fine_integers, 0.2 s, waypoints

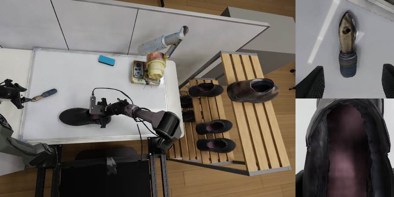R 190 58 111, 2 52 -86, 100 -4 0, 74. L 314 423 102, 19 -34 -92, 89 45 2, 55. Camera 2 7 1057, 27 -25 -93, -9 -97 24
18963,5804,11131,-19534,-18844,-5470,7377,31379,42276,10204,14658,23602,-2663,5486

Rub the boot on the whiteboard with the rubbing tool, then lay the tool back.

20272,6768,14316,-19719,-18132,-6408,3297,31012,42353,10510,14669,23716,-2741,5472
